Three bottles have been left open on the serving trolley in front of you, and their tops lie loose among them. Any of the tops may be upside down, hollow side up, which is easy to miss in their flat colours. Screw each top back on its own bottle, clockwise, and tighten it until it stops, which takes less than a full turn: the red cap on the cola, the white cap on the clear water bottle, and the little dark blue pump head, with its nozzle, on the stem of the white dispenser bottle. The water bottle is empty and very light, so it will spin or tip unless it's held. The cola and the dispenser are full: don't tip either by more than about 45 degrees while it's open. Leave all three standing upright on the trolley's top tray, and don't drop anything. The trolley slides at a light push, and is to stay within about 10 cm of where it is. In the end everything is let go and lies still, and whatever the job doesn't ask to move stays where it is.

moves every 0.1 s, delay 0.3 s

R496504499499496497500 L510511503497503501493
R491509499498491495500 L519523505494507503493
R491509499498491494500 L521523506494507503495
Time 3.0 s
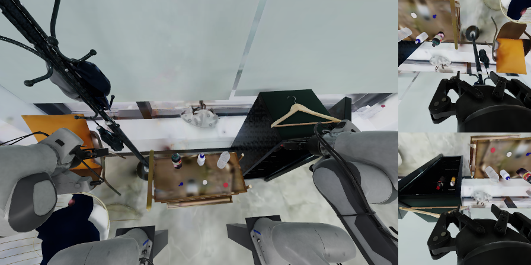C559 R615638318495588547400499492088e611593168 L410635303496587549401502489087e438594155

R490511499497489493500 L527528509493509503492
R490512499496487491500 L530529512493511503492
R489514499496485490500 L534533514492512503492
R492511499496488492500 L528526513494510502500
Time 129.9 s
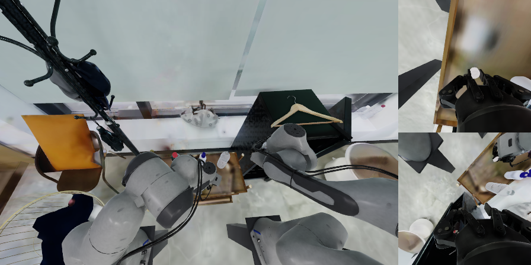C559 R594690314500600500422500563056e624569212 L527766302500600500464500593029e483605265

hold
hold
hold
hold
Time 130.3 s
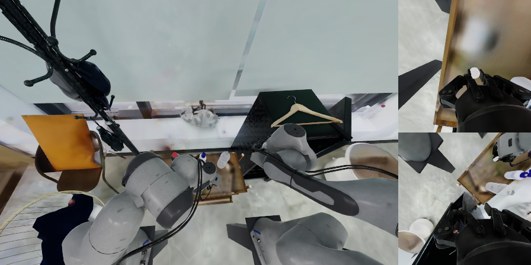C559 R594690314500600500422500563056e624569212 L527766302500600500464500593029e483604265

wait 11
R485498501496501504500 L501486501
R471496502493502508500 L500471501
R471496503493502508500 L500468500
R468497506492502508500 L495459498498499500490
R465499507490503509500 L489454495496499501490
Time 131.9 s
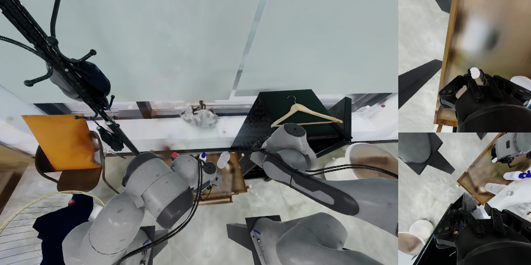C559 R592690313497600498423499564056e624569213 L528765302500600500464500593029e483604265

R460499507489503510500 L486449494495498500490
R469500507491502507500 L486458493495498500490
R469501507491501508500 L482458494493498499490
R467501506491502509500 L479458494491497497490
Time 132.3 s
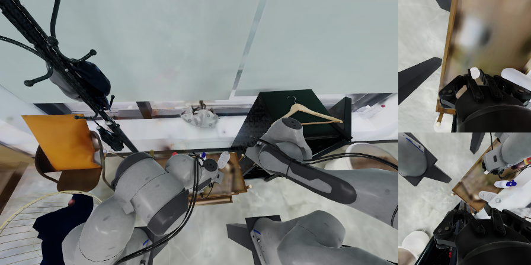C559 R581688313486599491425496566056e624568218 L530755304502600502463499593029e479597262

R463500506490502511500 L477454496489497496490
R472501506492501508500 L479462497491498496490
R473501506492501509500 L479460498491498495490
R472502504492501510500 L480458497491497494490
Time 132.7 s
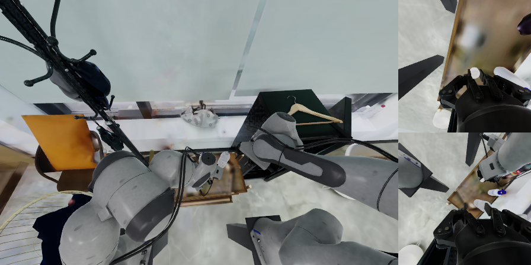C559 R569686313475595482427494569056e621567225 L527743306505600498458504591029e471589260

R468501503492501512500 L480455497490497493490
R476503503494500509500 L483462497492498494490
R477504501495500510500 L484460498492497492490
R475504499495500513500 L486458498491495490490
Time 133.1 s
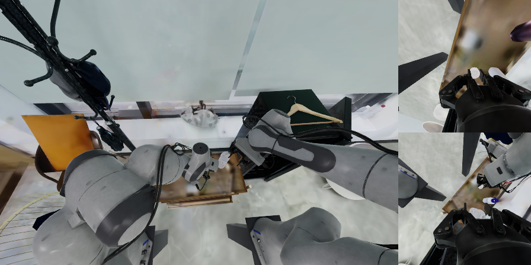C559 R559685313463590475429491570056e618566232 L522732308511599492453512588029e461582258

R474504498496500515500 L486456499491494489490
R472505495497500518500 L487453502491491486490
R470505493497500521500 L489451503492489483490
R470506492498500523500 L491451502492488480490
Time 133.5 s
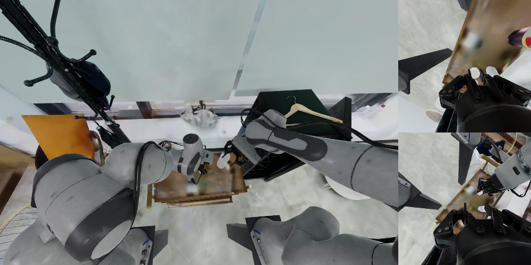C559 R549684312451582470431485571056e615566236 L519721310520597486449522583029e453577253

R472507491500501524500 L492453501493488478490
R477509492502502524500 L492457499494489477490
R481508492503504524500 L492460497496490475490
R487507494503506524500 L491465494498492474490
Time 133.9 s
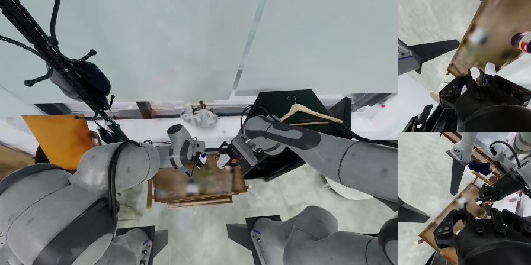C559 R538683310433567468436470571056e612566240 L516708314538591483442537572029e447573247

R491507495504507523500 L489469492501494473490
R495506497505508523500 L488474490504495473490
R498506498505509522500 L487477489506496472490
R500507499505510522500 L487479488507496472490
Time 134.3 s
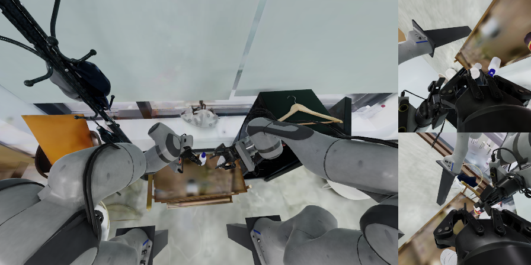C559 R530681309416546472450452572056e608567245 L515697315561578486445554563029e443570240

R502507500505510522500 L487479489508496472490
R499508500504510522500 L487479490508496472490
R496509499504510522500 L488479491508495472490
R488513497502507514500 L489480492508495474490
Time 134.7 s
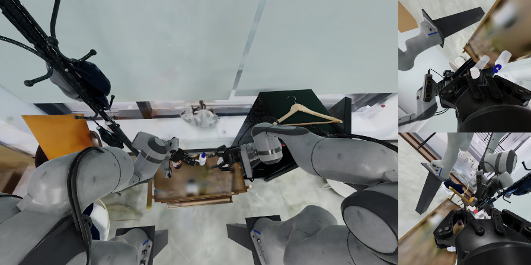C559 R526678309404522481471436572056e603568250 L512692313580560492457565562029e440568237

R484517495500504506500 L491483494507496478490
R481516493 L493487497506496482490
R482512493 L495490499505497485490
R487510494497500499500 L498493501504498488490
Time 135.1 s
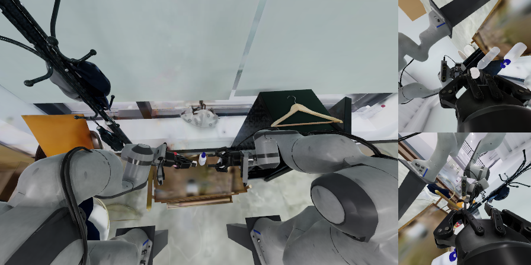C559 R523677310400500491494428569056e595571258 L508687309592538499472571565029e438568237

R494511495497500498500 L497493501504497487490
R499513495497500497500 L496492501504497485490
R501514495497500497500 L494491500505496483490
R501514495497500497500 L493493501505496484490
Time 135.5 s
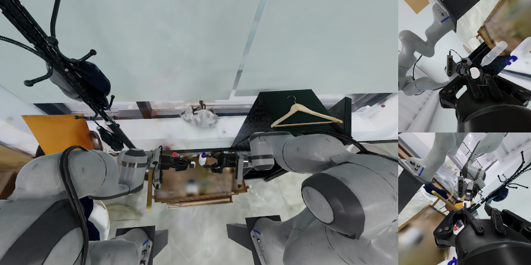C559 R517677309400498492496427569056e592573260 L507685308596526502479572566029e436568239

R501514495497499497500 L493493502504496484490
R501513495497500497500 L493493502504496484490
R502510497497500497500 L495493503504496487490
R502505499 L496496504504496490490
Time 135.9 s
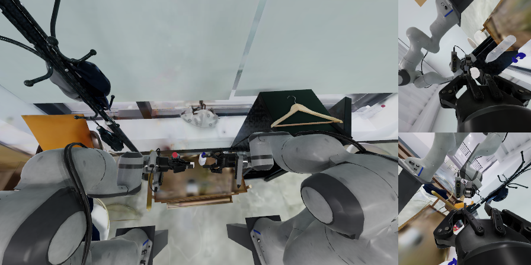C559 R517678309400498492496428569056e591573260 L505682306599513504488572568029e434570243

R502502501 L497497505503497494490
R502499501 L498497505503497496490
R501498500 L499496505502497496490
R501497499 L499496505502497496490
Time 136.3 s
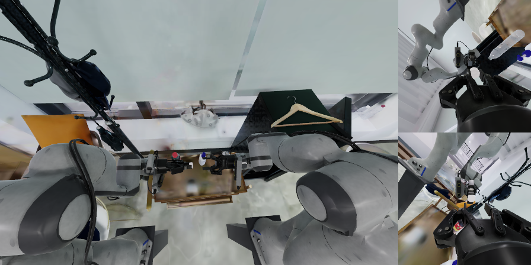C559 R517681308400500492494429570056e590574261 L504681305600504505494572569029e433572248

R500496499 L499497504502498497490
R500496499 L499500502
R500496499
R500497498
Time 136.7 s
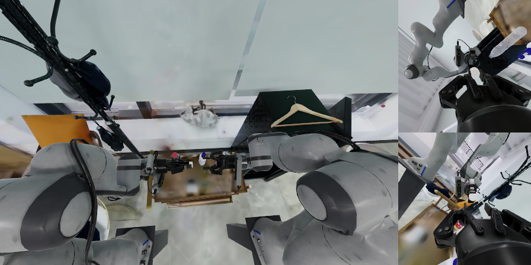C559 R517681309400500492494430571056e590574261 L504681306600501507494571570029e433572249

R501498498
R501499498
R501500498
hold
